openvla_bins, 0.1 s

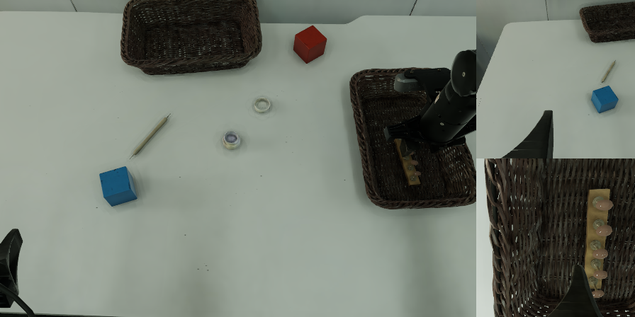R 324 -21 749, 1 42 91, 99 -11 3, 46. L -303 92 462, -3 -52 85, 100 -1 3, 100. Camera 751, -3 -45 -90

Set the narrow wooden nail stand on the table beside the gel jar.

128 127 130 129 128 128 117 128 128 128 128 128 128 255
